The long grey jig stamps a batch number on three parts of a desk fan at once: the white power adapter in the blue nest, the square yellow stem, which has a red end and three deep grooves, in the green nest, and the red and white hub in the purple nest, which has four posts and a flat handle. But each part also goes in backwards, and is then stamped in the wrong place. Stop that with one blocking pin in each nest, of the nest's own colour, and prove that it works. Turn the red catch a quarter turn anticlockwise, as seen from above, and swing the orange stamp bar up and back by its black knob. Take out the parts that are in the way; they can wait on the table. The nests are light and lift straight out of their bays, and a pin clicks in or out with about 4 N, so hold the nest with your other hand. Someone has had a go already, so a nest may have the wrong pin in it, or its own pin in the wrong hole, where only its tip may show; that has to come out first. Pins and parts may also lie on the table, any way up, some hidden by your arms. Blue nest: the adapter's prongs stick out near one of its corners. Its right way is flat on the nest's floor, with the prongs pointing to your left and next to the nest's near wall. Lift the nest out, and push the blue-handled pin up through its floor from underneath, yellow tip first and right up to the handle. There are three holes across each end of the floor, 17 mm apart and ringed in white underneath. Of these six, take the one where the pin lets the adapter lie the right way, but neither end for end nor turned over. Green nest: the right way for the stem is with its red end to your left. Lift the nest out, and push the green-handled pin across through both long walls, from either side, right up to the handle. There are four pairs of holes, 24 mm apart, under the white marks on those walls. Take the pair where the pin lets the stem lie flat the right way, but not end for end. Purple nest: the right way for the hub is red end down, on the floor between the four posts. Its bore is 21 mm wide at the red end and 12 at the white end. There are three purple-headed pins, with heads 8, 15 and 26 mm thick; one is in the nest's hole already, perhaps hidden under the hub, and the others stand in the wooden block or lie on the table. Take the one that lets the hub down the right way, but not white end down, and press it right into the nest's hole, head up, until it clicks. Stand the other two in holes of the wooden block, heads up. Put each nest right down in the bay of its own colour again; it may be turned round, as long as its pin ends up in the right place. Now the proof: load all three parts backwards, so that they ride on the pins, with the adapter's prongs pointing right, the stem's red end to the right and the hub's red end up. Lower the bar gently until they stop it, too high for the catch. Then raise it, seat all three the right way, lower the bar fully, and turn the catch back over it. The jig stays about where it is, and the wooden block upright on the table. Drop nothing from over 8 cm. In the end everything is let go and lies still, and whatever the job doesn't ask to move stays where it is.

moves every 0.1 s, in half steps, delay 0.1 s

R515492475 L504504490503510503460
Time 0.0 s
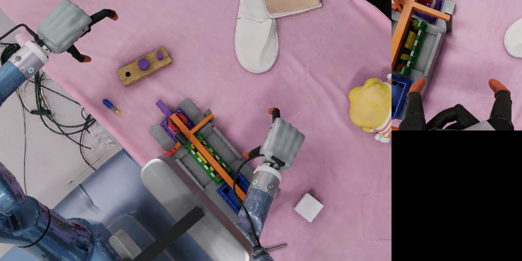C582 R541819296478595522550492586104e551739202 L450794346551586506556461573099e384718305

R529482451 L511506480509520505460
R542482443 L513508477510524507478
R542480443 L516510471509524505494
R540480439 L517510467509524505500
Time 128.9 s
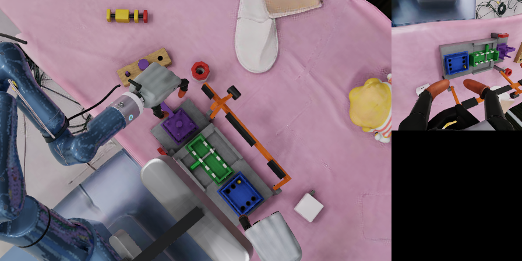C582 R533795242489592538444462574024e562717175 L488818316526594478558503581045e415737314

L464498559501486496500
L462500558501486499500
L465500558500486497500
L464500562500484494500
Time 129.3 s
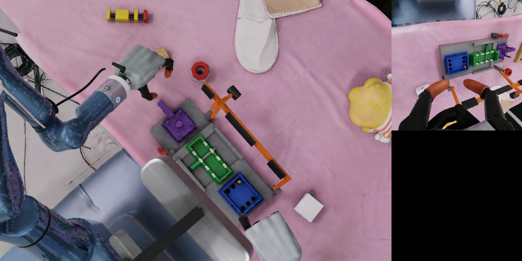C582 R533795242489592538444462574024e562717175 L481818328531593480549502587045e408733314

L465502558501486496500
L464504556500486497500
L464504559501486496500
L465504558501486496500
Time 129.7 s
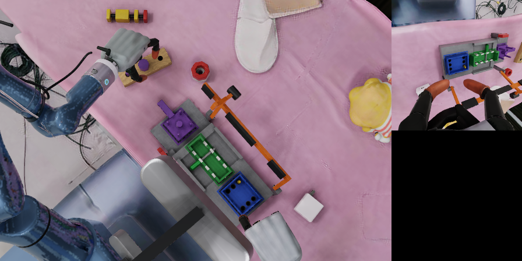C582 R533795242489592538444462574024e562717175 L473819340536592484539500592045e403731313

L467508556500486497500
L465508561500486497500
L464508556500486497500
L465510555501486496500
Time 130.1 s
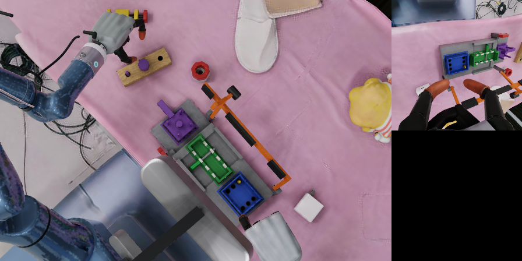C582 R533795242489592538444462574024e562717175 L466821351540591488529500596045e400730312

L465514558501486496500
L468514555500486497500
L471518552498486496500
L472520550498484496500
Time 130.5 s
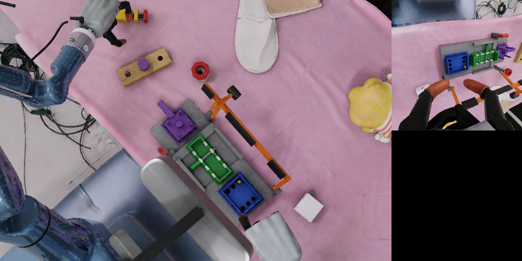C582 R533795242489592538444462574024e562717175 L459824363544589493519499598045e399732311

L473520546498486496500
L487512529498492496500
L492516520500494497500
L495522517500492497500
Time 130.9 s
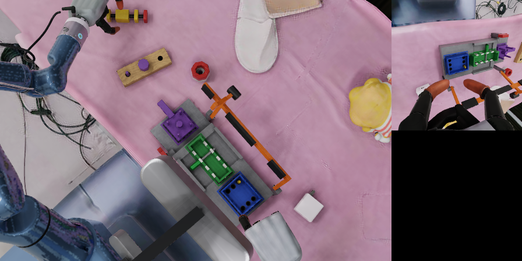C582 R533795242489592538444462574024e562717175 L455828371547588496511499599045e399735311

L496520516500492497500
L500514514500492497500
L500512511500494497500
L502510510
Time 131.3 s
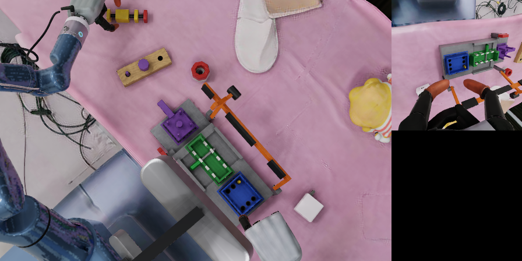C582 R533795242489592538444462574024e562717175 L453832373548588499505499600044e401739310

L499510510499496499500
L500508508
L502508510500496497500
L502506507
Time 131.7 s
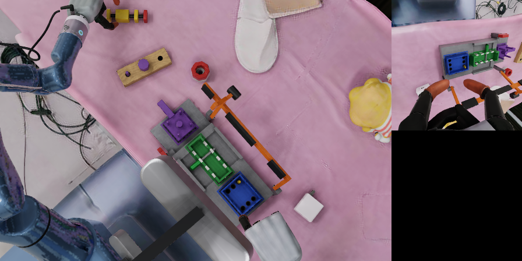C582 R533795242489592538444462574024e562717175 L452834375549587500502499600044e402741309

L504502501
L506500500
L504498501
L504498501
L504498501
hold
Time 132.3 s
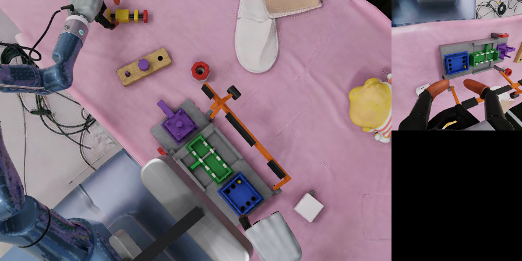C582 R533795242489592538444462574024e562717175 L453834376550587500502499600044e403742309

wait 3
L501506501
L504514501
L507514498
L506512497
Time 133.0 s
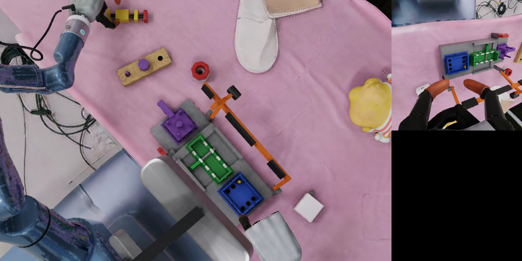C582 R533795242489592538444462574024e562717175 L453836376550587500502499600044e404744309

L503512500500502500500
L504516498
L504512498
L504508496499502501490
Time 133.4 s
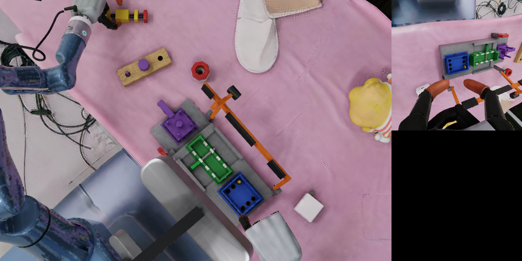C582 R533795242489592538444462574024e562717175 L454838376550587500503499600044e405745308

L504504498499502501490
L501504499500500500465
L499502499500500500469
L499502499500500500478
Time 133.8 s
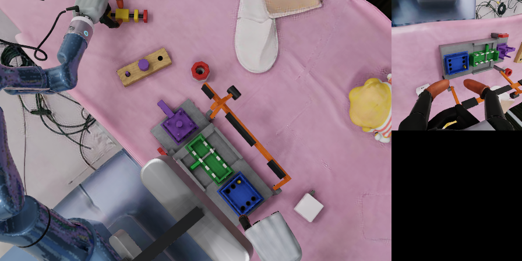C582 R533795242489592538444462574024e562717175 L455838376549587499503499600027e406746308

L499502499500500500478
L499502499500500500478
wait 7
L499486499
L500470500
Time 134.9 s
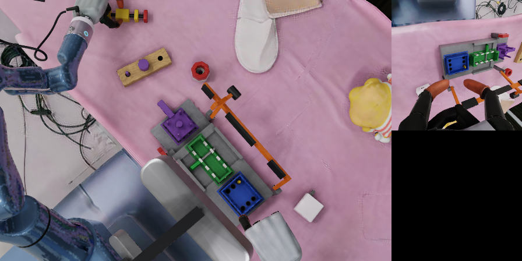C582 R533795242489592538444462574024e562717175 L455838375549587499503500600027e404744309

L516442480503510500490
L532424456503520500490
L538440445503522500490
L532458451503516500490
